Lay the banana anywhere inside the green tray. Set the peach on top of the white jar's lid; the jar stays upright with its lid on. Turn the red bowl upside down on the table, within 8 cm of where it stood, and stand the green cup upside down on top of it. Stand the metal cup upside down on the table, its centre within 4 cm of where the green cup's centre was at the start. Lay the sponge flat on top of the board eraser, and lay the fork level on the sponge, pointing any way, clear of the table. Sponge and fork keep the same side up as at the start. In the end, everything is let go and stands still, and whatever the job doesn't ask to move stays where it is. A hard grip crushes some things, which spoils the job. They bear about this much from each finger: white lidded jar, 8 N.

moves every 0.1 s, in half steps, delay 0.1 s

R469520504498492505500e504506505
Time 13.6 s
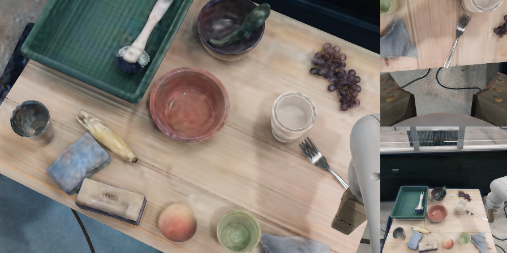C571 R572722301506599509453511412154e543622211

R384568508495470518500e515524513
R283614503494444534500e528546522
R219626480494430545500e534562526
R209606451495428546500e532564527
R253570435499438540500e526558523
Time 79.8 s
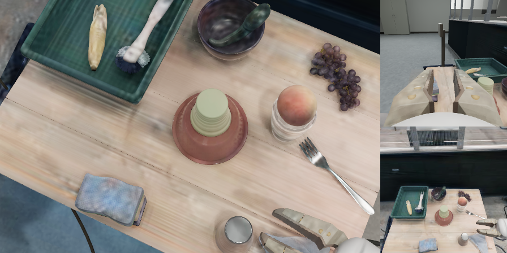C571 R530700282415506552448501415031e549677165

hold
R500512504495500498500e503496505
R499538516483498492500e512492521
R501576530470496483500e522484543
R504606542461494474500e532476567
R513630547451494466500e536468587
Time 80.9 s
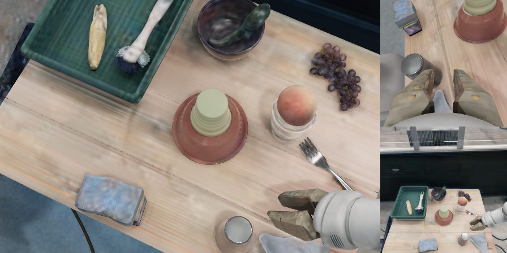C571 R545752298441578521440474424031e559665199

R608568560465502435500e504458626
R606538565475502439500e496460614
R600516566483502441500e492464601
R584498562490502450500e488470583
R562490552494502463500e490476562
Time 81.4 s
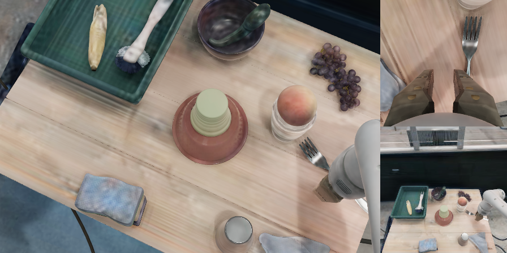C571 R572763312491600502427495431031e560656225

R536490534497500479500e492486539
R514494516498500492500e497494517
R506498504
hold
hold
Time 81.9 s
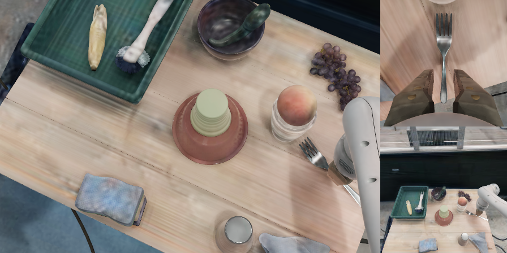C571 R577762317500600501427500432031e559655232

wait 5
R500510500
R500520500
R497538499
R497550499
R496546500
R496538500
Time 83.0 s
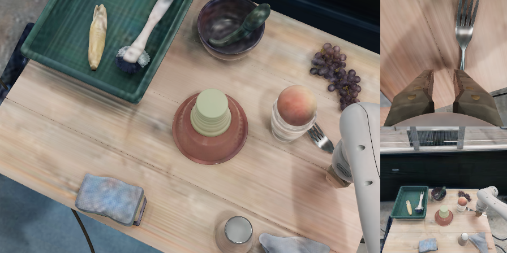C571 R577770316500600501427500432031e560658233

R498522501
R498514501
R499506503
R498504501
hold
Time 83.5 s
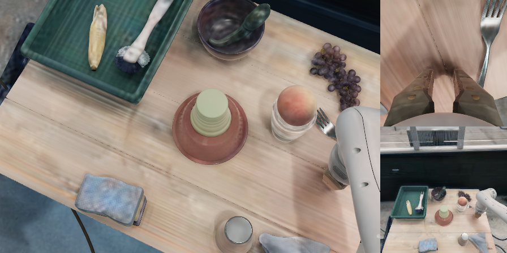C571 R577773317500600501427500432031e560660234

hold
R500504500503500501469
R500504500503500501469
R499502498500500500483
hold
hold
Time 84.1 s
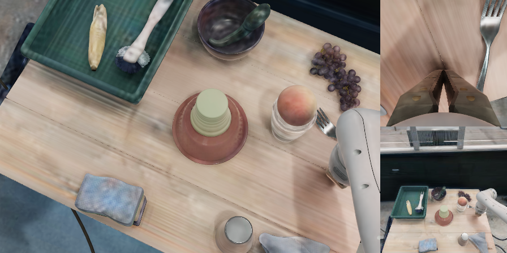C571 R577773316500600501427501432000e560660233

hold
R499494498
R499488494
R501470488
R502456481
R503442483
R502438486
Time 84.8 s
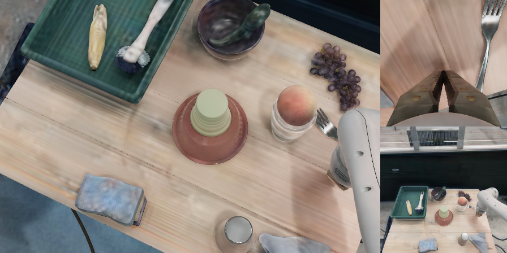C571 R576766314500600501427500432000e559656230

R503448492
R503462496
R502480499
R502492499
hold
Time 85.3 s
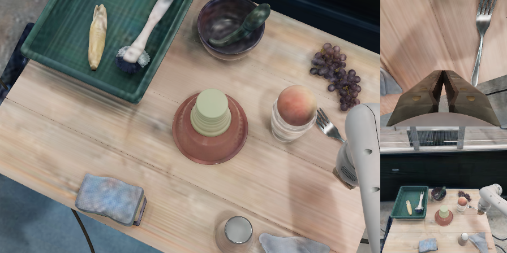C571 R576759313500600501427501432000e558651228

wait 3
R507494514500500500520
R512490530500500500520
R514490553500500500524
R518490567500498500512
R518492567500498500506
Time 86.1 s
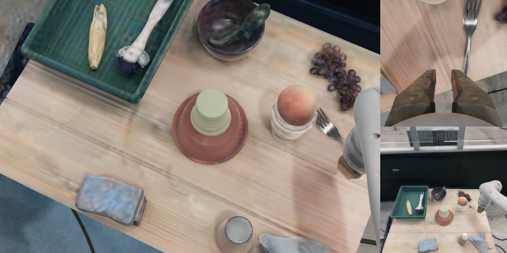C571 R580755322500600502427501432028e558653235

R516512563
R516532563e494526576
R505558539e497530559
R502572519
R499562503
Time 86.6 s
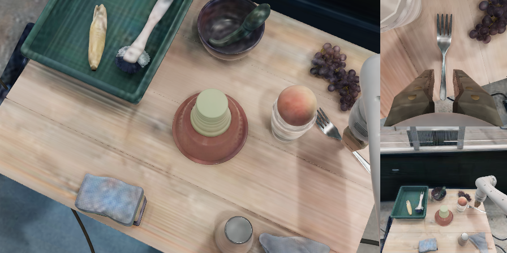C571 R584763333500600502427501432029e557658248

R498552501
R499548503
R498540501
R498524501
R501510502
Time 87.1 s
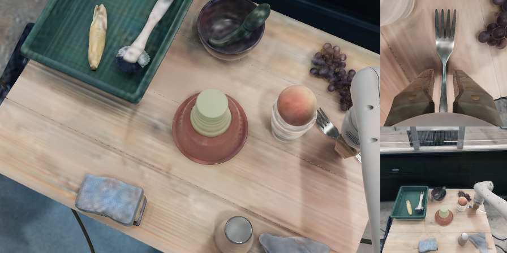C571 R584773333500600502427501432029e558664250

R501506502
R501504502
R499504503
R499504503500500500471
R498504501500500500471
R500502500500500500484
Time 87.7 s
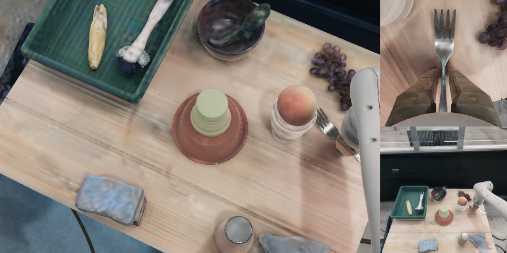C571 R584773333500600502427501432007e558664250

R500500500500500500494
R500500500500500500494
R500500500500500500494
R500494500
R500488500
R500470500
R500454500
R501440502
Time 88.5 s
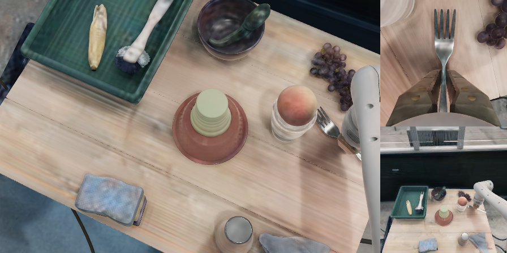C571 R584769333500600501427501431007e558662250

R500436500
R502446499
R502460499
R500478500e495480503
R500490500e495486504
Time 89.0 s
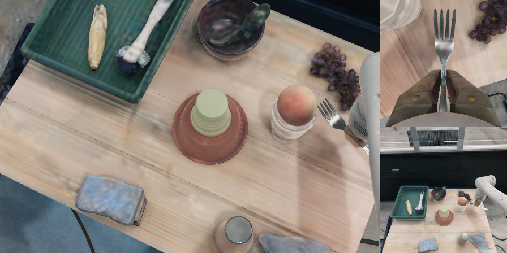C571 R584759333499600502427501432007e556657248

R502494499
R498496501
R499496503
R499496503
R499496503
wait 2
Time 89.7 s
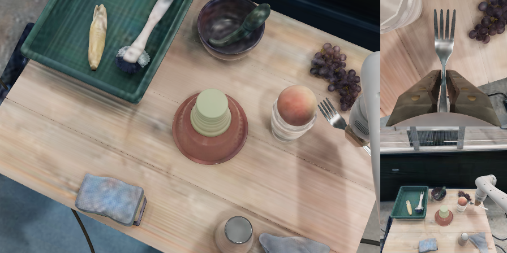C571 R584758333500600502427501432007e556655248

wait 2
R500482500
R500466500
R502430499
R500404500
R501384502
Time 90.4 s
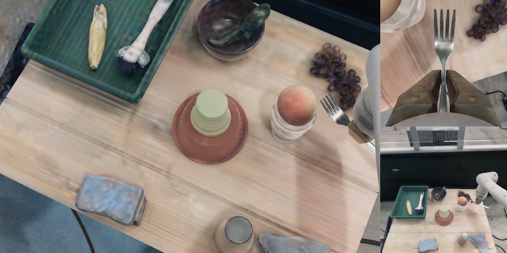C571 R584746333499600501427500432007e554649247

R498380501e474432497
R477394498500496500494e470426492
R463408491499492498494
R444446484499490498494
R434472482501490497494
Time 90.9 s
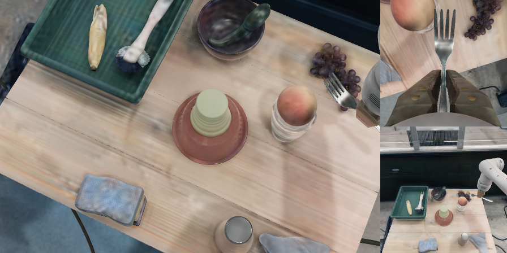C571 R576723332499600501430500429007e548635244

R433486479500492500494
R460490486e482462484
R460496486500494500494e481462487
R447498481499490498494
R427500481500490500494
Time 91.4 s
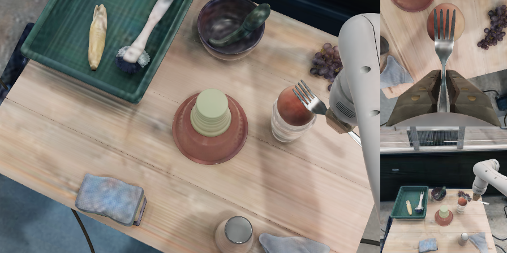C571 R562722327499600501435500424007e544626239

R453498485502494499494
R455502484502494499494
R444508480500492500494
R431512480500490500494
R456508486499494498494
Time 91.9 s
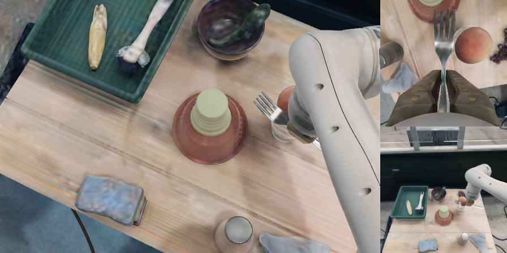C571 R546724323499600501440500420007e541622235

R456510486499492498494
R444514484500492500494
R432518481500490500494
R456512486500494500494
R456512486500494500494
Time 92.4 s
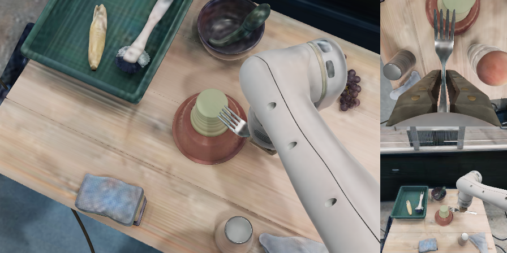C571 R533727320499600501446500416007e539619233

R443516483500492500494
R432518481500488500494
R454512486502492499494
R454512486502494499494
R443516483500492500494
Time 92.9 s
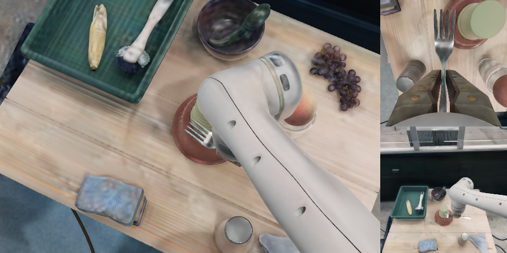C571 R520731316499600501451501413007e537618233

R432518481500490500494
R453512489499492498494
R452512487499492498494
R440516484500490500494
R430518482500488500494
